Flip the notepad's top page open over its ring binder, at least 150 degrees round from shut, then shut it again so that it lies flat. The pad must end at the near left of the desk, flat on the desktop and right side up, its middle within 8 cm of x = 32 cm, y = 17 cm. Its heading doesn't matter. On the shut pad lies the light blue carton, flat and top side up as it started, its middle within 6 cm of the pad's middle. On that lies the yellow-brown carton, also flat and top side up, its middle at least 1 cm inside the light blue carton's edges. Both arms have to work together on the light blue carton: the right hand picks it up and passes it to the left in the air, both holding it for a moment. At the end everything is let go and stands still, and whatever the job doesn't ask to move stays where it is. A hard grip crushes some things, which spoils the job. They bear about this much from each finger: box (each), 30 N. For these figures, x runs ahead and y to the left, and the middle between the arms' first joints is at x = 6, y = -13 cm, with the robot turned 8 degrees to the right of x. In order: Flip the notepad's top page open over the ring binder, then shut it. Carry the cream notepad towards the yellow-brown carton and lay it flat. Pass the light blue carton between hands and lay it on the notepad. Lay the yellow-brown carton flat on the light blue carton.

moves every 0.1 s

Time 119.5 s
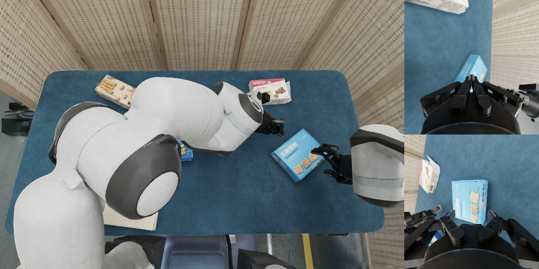C569 R602693298472589535557545431085e572551217 L574695324577562484561421490001e466581272

R505513503502501501500 L516518512
R504511503 L514515511502498500499
R505509503 L513513510503498500499
R506508503502501501500 L512511510503499500499
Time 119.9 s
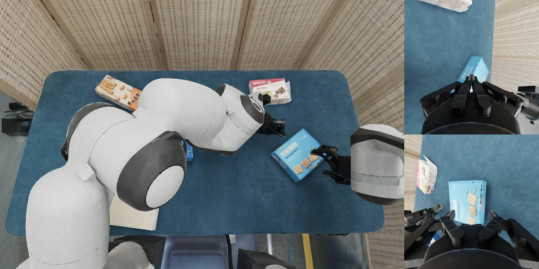C569 R603696298471589535556545431085e573552221 L577699325577561484561421492001e468585274

R506507503 L512511509503499500499
R506507503 L512511509504499500499
R504505502 L510509508504499500499
R502503502 L508507508504499500499
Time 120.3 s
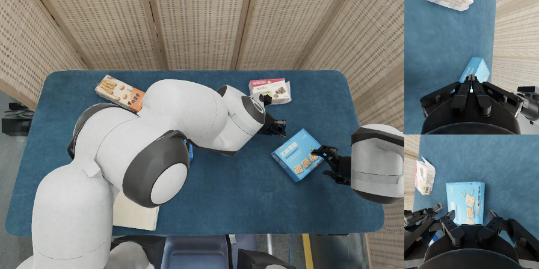C569 R605698298471589535556545430085e574553223 L578701325578561484560421492001e469587275

R501501502 L507505507504499500499
R501499502 L506503507504499500499
R501499502 L506503507504499500499
R501499502 L506503507504499500499
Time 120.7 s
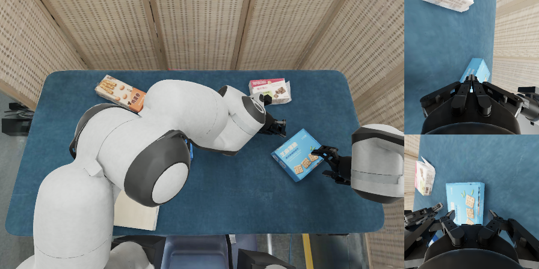C569 R605698298471589536555546431085e574553223 L579701326578561485560421491001e469588276

L505502505503499500499
L504502503
L502501502
R498500501
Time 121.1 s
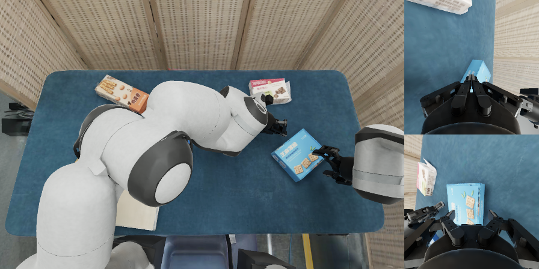C569 R605698298471588537555547431085e574553223 L580702327577562486561421489001e470589276

R498500501
hold
hold
hold
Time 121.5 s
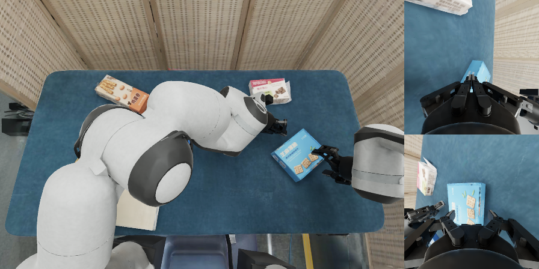C569 R605698299470588537555547431085e574554224 L580702327578561487561421490001e470589276

hold
hold
R497511503 L500510497
R494523507 L500520495
R492530508 L502528493
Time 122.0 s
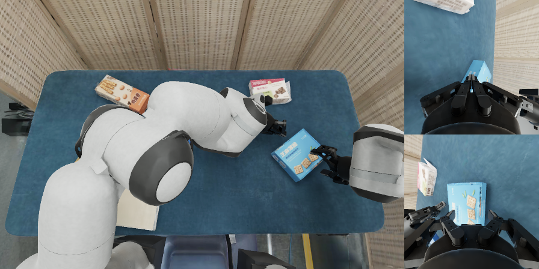C569 R603700300470587538554549431085e575555226 L580704327578561487561421490001e470590276

R493535509 L506531491
R495528509 L509524491
R497520510498500497500 L511515492
R497512511499500497500 L512507493
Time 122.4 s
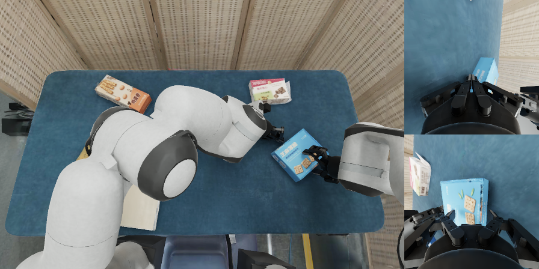C569 R601708302469587537554548431085e576558233 L580712324577562486561421490001e472594278

R496506512499500497500 L511502495
R497503510 L510500495
R496502509 L510500493
R496497509 L508500494
